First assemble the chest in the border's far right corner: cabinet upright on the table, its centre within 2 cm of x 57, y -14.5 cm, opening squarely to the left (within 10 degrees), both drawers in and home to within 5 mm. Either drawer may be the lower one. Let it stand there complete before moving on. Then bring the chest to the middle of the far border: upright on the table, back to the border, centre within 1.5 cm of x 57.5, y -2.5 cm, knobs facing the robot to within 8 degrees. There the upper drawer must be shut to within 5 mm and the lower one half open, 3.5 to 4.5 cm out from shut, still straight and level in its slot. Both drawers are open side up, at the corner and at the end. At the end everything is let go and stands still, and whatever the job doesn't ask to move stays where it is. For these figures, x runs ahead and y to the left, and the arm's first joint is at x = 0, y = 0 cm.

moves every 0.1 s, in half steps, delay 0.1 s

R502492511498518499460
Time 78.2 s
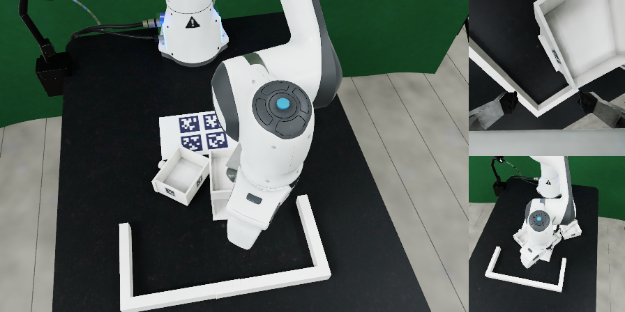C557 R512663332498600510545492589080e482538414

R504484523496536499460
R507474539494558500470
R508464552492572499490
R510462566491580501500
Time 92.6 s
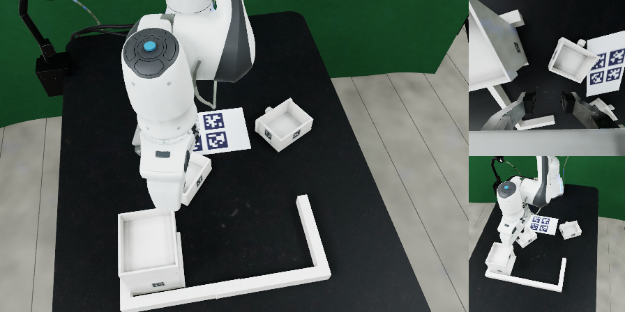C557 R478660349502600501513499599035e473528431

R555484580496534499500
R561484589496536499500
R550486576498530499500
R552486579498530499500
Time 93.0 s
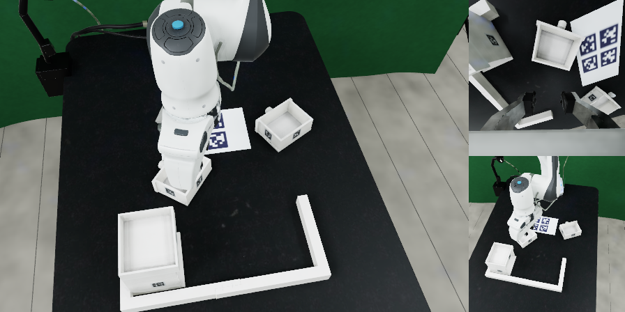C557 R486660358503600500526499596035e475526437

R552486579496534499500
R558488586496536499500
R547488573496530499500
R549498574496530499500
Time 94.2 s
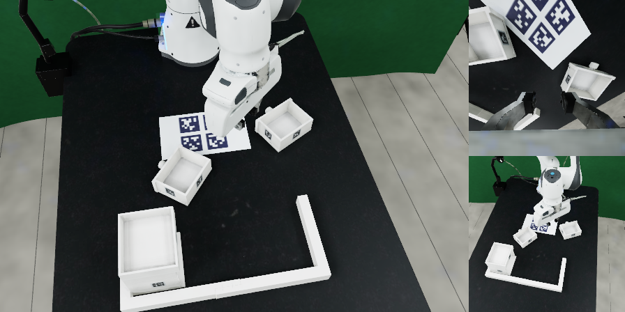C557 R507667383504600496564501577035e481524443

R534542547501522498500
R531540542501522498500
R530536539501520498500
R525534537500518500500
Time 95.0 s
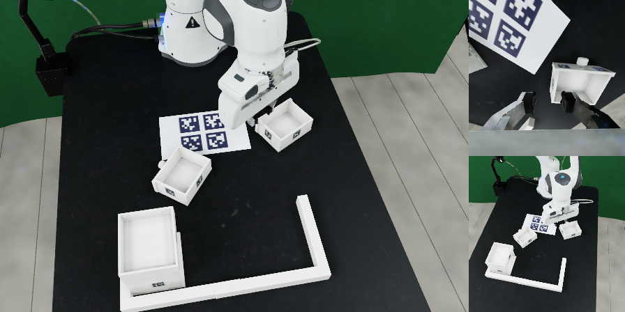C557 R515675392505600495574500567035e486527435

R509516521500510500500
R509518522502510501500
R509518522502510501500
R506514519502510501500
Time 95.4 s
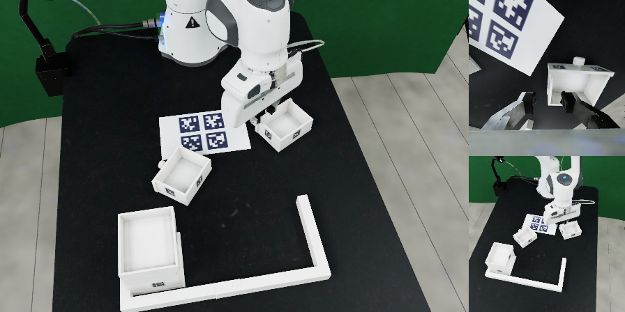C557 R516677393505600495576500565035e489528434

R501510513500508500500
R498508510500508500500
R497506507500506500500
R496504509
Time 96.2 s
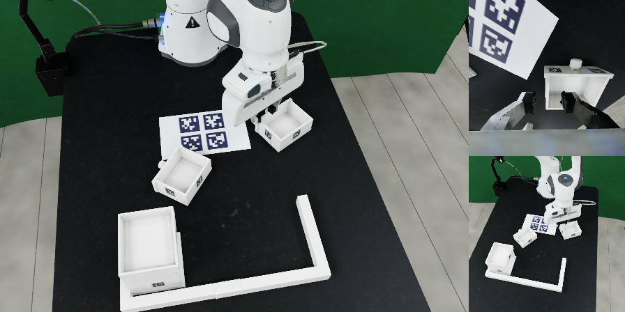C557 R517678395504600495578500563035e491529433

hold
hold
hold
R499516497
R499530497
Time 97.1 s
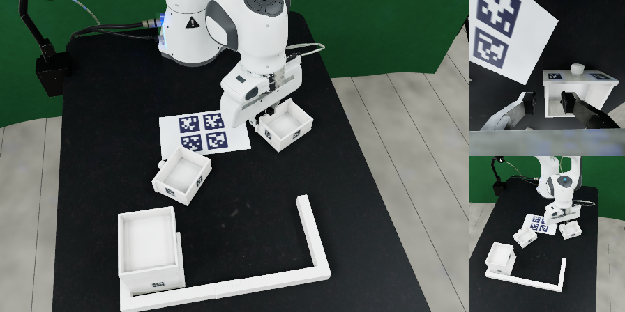C557 R516682396505600494578500562035e494532428

R506530489
R506526489
R506524489
R506528489
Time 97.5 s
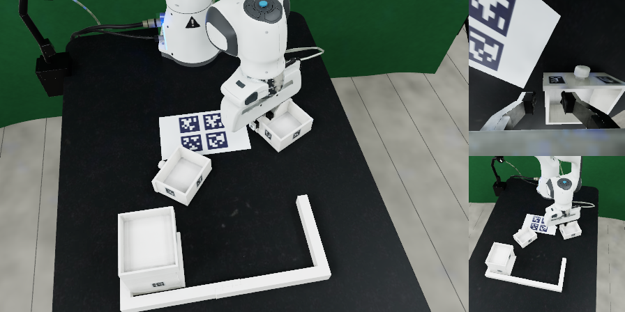C557 R516685396505600494578500562035e497535425

R506532489
R506528489
R507520492
R507512492
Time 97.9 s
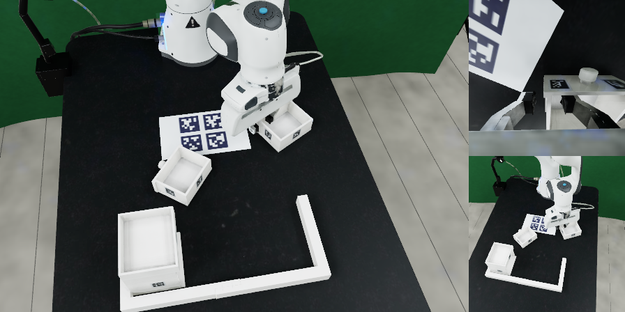C557 R516689396505600495579500562035e499537422

R507506492
R507504492
R507502494
R504504495
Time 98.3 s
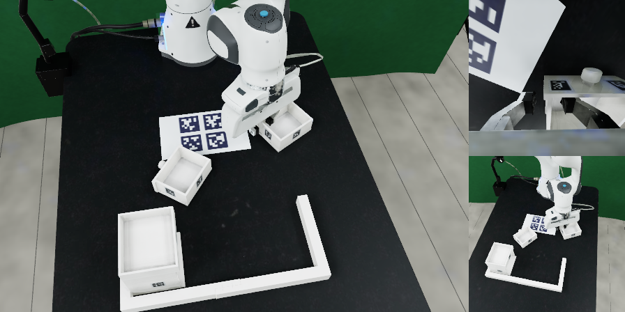C557 R516689395505600494578500562035e500538421

R503504497
hold
hold
hold
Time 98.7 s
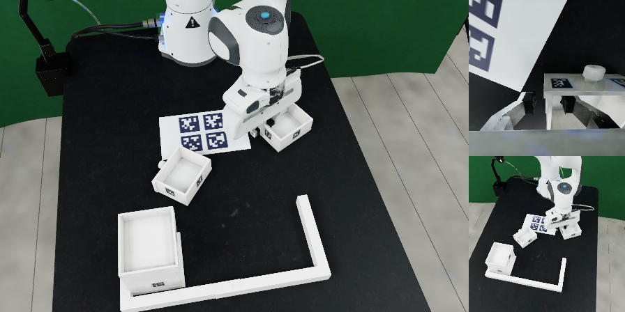C557 R517690394504600494578500562035e500539421

hold
hold
hold
R499498502500498500464
R499498502500500500465
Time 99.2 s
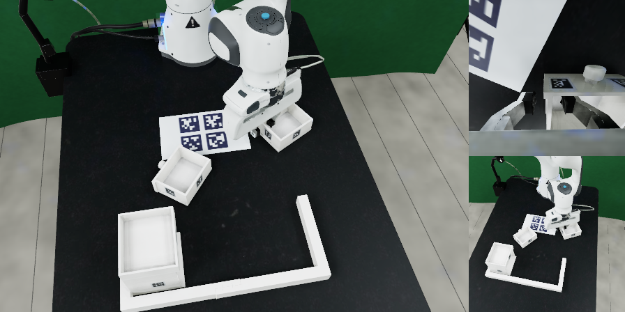C557 R517690394504600494578500562021e500539420

R499498502500500500479
hold
hold
hold
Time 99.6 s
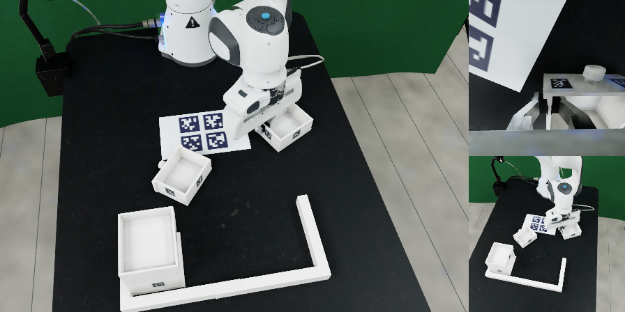C557 R517690394504600494578500562004e500538421

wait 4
R502474494
R504452489500502500496
R498440471502518501496
R490434458502534501496
R482442451502548501496
R477452447502554501496
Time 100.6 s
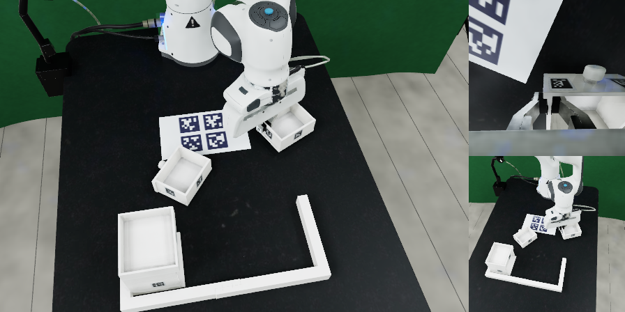C557 R516684390503600494584500554004e496534425

R477464447502558501496
R474472443502560501496
R472478443502560501496
R475480442502560501496
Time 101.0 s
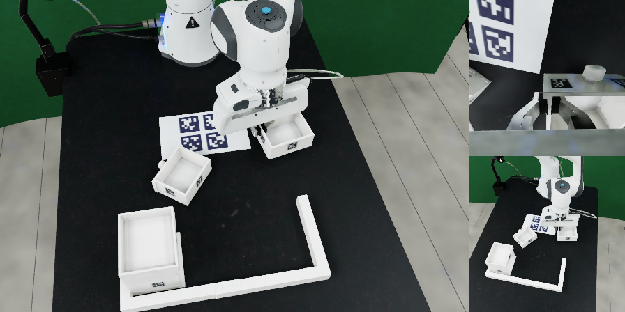C557 R513680383502600494596500530005e493531429

R479480443502560501496
R481482444502562501496
R481484442503562499496
R479488441503562499496
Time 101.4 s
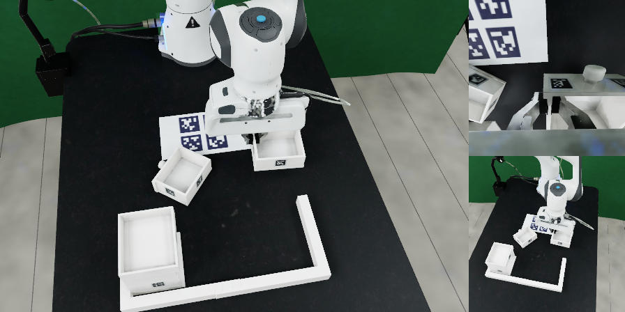C557 R509678376500600494600500502005e492531429

R477492440504560500496
R474496439504560501496
R474500437504560501496
R474504437503560503496
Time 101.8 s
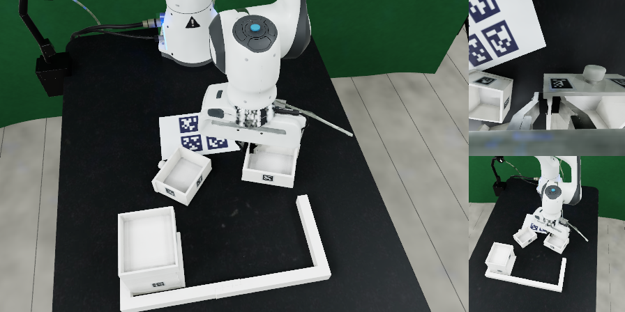C557 R506676369500600495597499474005e492531428

R475506435503562503496
R475508435503562503496
R473510434503562503496
R471510434503560503496
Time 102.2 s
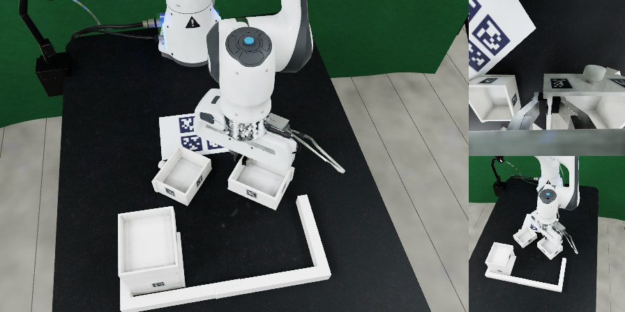C557 R503676361499600496585499448005e493533426

R471512434503560503496
R470512433503560503496
R470512433504560501496
R470512433503560503496
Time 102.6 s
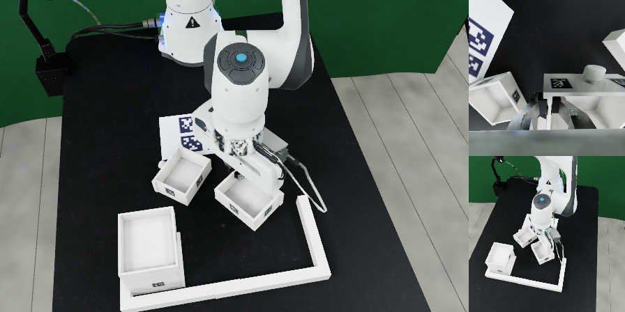C557 R500677354499600497568498427005e495535423

R470512431503562503496
R468514431503562503496
R464526431503556503496
R462538435503546503496
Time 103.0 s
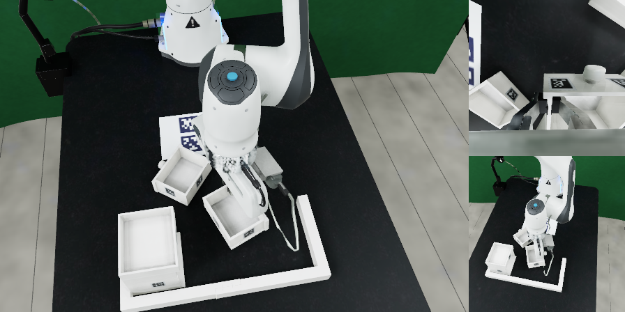C557 R497677346500600498545498411005e497538419

R465538444503536503496
R464542453503524503496
R468540460503516503496
R473538464501510503496
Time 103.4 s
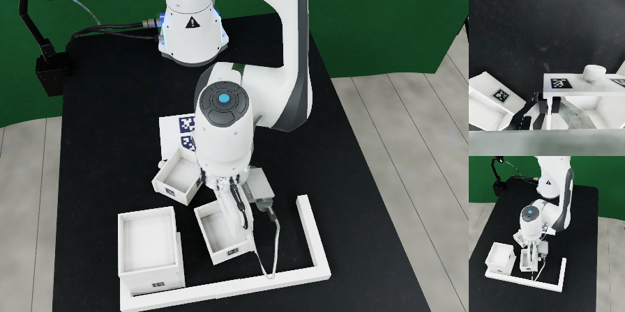C557 R494682341499600498534499406005e499543414

R475532469502508501496
R480526473502506501496
R478518473
R476514472500504500496
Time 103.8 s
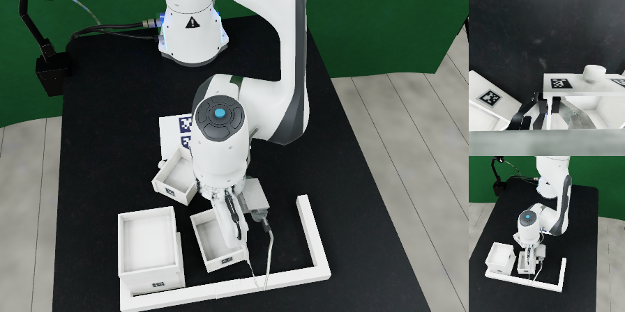C557 R492685339498600499532500405005e499546411

R474512471
R473512471498502499496
R474512473
R477510476
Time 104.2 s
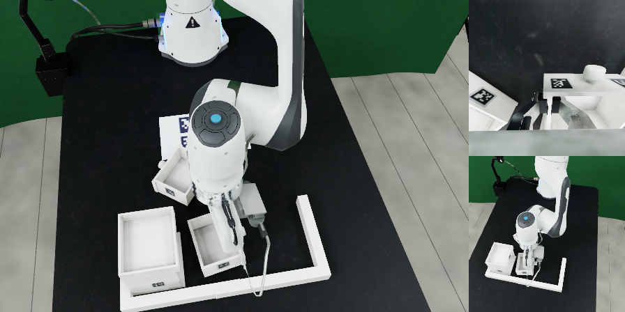C557 R491686337499600499532499405005e499547409

R480510480
R483508483
R484508486
R484508486
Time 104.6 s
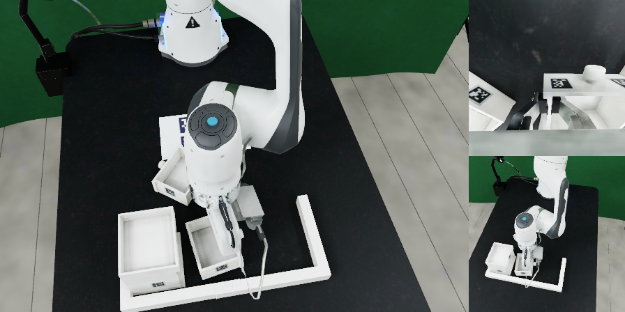C557 R490686336499600498532499405005e499547408

R484508486
R485506488
R489506489
R496504494
hold
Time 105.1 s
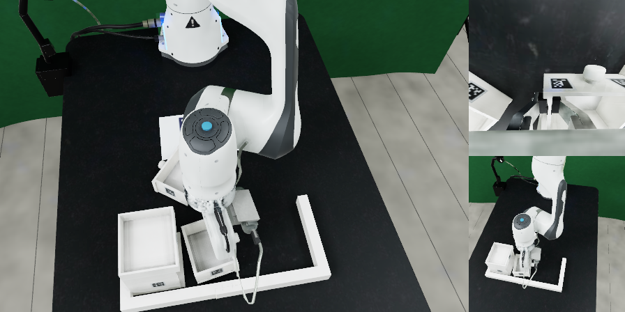C557 R488687334499600498531499405005e498548407

hold
R503498503
R501496503
R499496502
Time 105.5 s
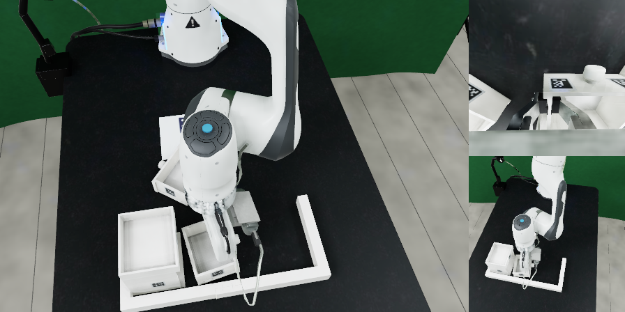C557 R489688334499600498532499405005e498549407

R499496502
R499496502
R499496502
R499496502
R499496502
R499496502
R499496502
R499496502
R499496502
R499496502
R499496502
R495496502
R489498502
R484498503
R478500500
R478506502
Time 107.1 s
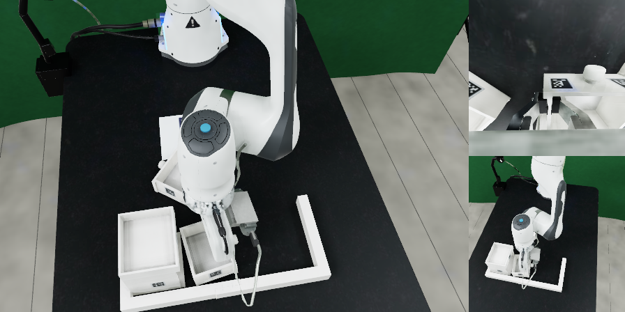C557 R487687334498600498531499405005e498549407

R478512502
R476516502
R477520500
R480518501
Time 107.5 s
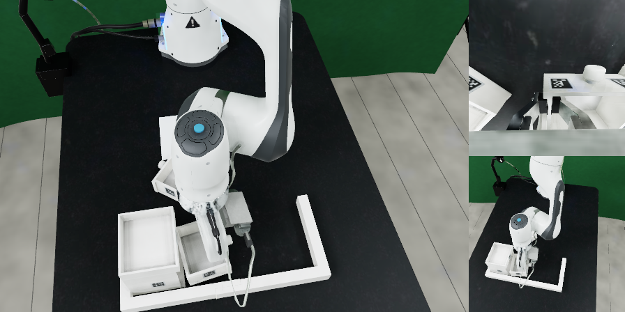C557 R484687334498600498530499405004e497549406

R485520505
R490518509
R494518511
R496516511
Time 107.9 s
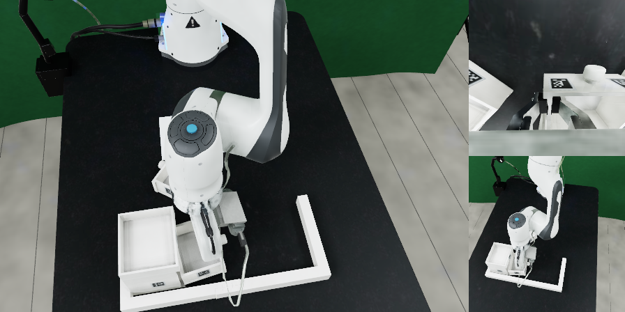C557 R482688335498600499530500405004e496549406

R496516509
R497514507500502500496
R499512504501504498496
R497512501501510498496
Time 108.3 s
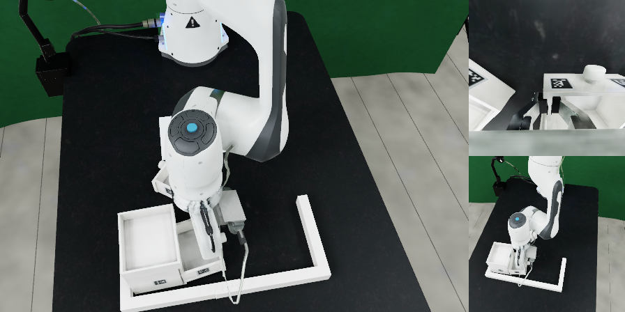C557 R482688335497600499531500405004e496549406

R498512499501514498496
R499512497503518499496
R498512495503522499496
R496512494502522501496
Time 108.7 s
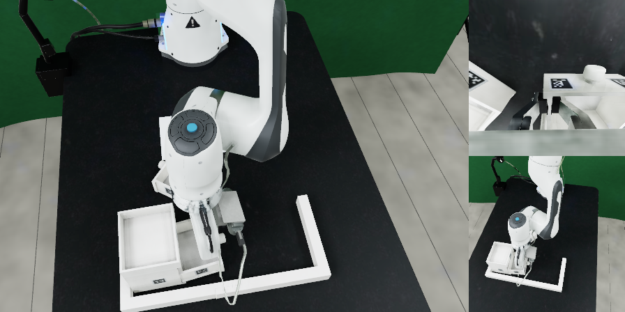C557 R482688335497600499526500403005e496549406

R495512492502522501496
R488512491503518503496
R480512490502516505496
R474512488502514507496
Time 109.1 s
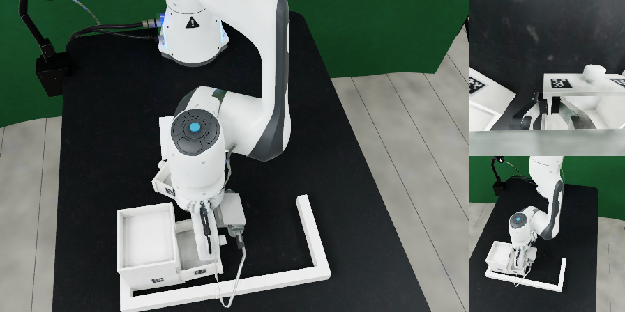C557 R483688335497600499521499402004e497549407

R470514484500512511496
R470514484499512508496
R470514484499512508496
R467512486500512506496
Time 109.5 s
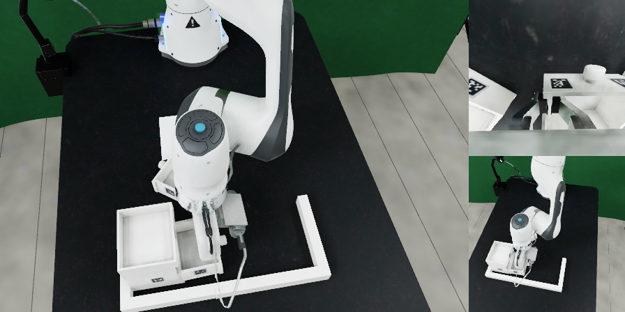C557 R484688335495600499520500402004e499549407

R467512486500510506496
R467512486500510504496
R467512486500510504496
R467512486500510504496
R467512486500510504496
R474510488499506502496
R480510490500504500496
R486510493501500498496
R491512495501496498496
R496512499500492496496
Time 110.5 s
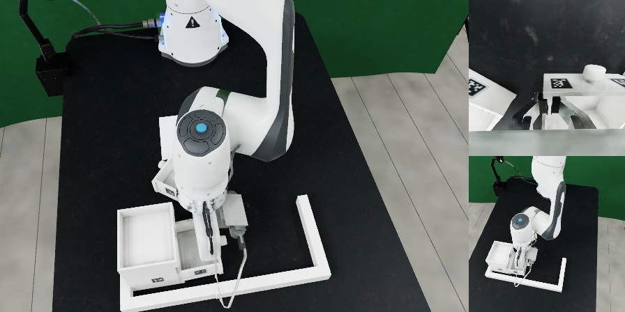C557 R484688335495600499521500402004e499549407

R498512499500492494496
R498514499500492494496
R498514499500492494496
R501512498500492494496
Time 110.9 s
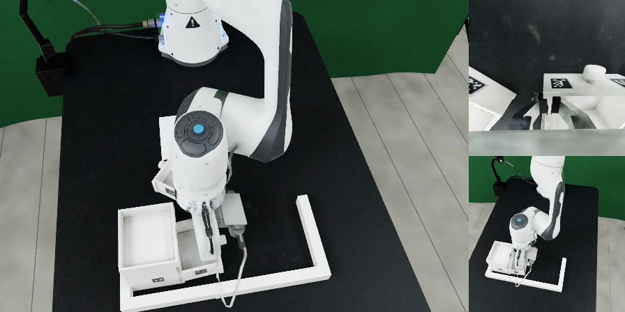C557 R483689336496600499524501403005e498549406

R501510496498494495496
R503508497498496495496
R503508497
R503508497
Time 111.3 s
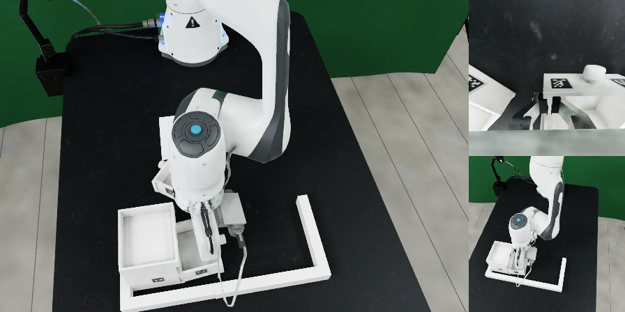C557 R483689335496600499526500403005e497549406

R503508499
R503508499
R502508501
R502508501
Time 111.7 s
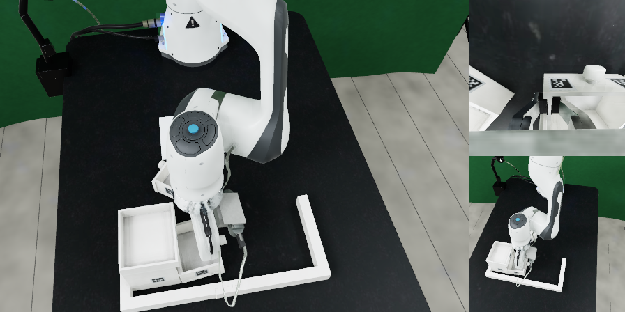C557 R483689335498600498526499403005e496549406

R503510503
R503510503
R503510503
R502508507
R501508509
R501506513
R500506517501500503496
R500506517
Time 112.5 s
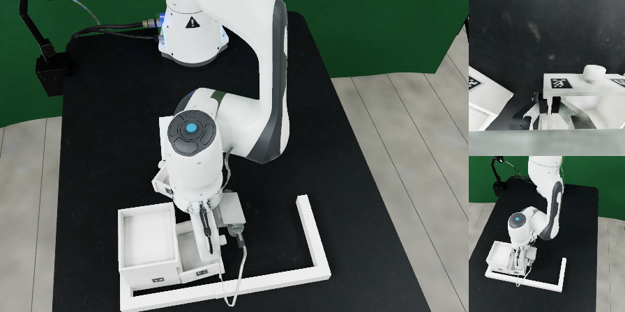C557 R483689335498600498526498404005e496549406

R499506519
R499506519
R499506519
R499506519
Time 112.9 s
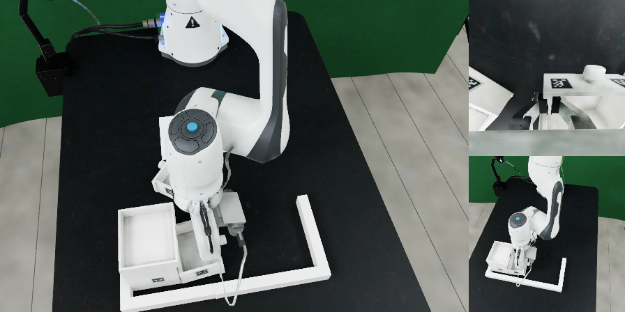C557 R483689335498600497526498404005e496549406

R499506519
R499506519
R500506517
R500506517
R500506517
R500504517
R500500517506502502496
R500500517506502502496
R500500517
R500500517
R500500517
R500500517
R500500513
R499500508
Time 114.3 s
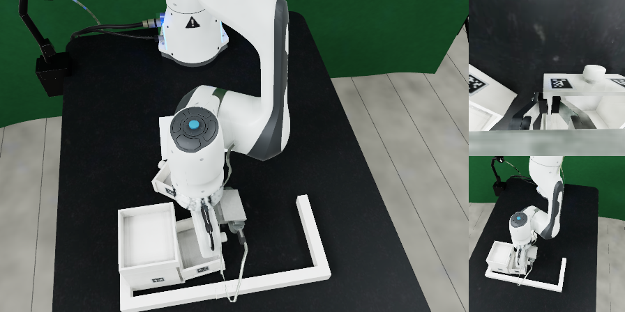C557 R483689337497600498527499404005e497549406

R499500504
hold
hold
hold
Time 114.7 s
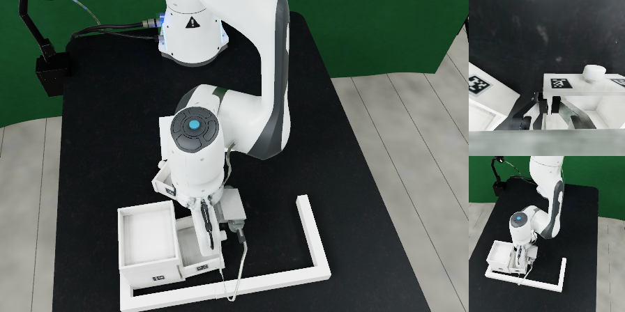C557 R483689337497600499526500403004e497548407

hold
hold
R499500497500502500496
R498500495500506500496
R496500492499510502496
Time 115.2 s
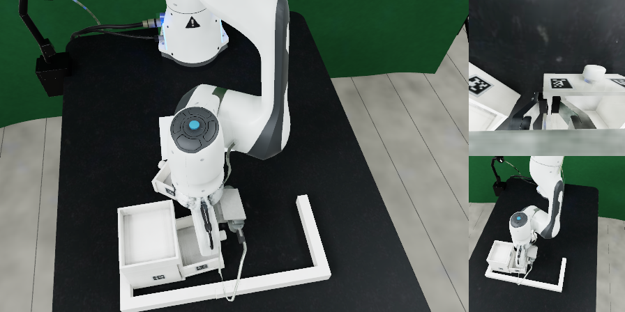C557 R483689338497600500525500403004e497548407

R495500490499512502496
R492500486499512502496
R491502484499512504496
R487502482498508506496
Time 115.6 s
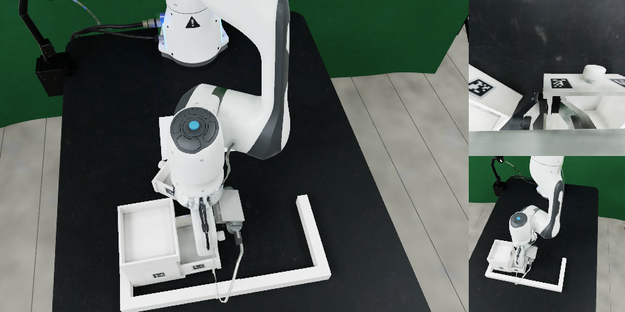C557 R482689338497600501518501402004e498548407

R486502480498506506496
R487504478495502507496
R486504475495500507496
R486504474495500507496
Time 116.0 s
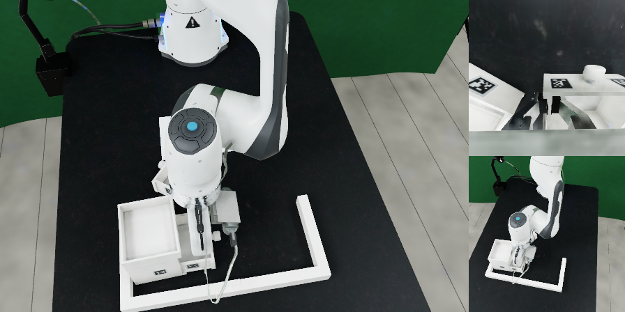C557 R481688338495600501515502401004e498549407

R487504472495500507496
R490502469494498504496
R494502464494498504496
R496502460494498504496
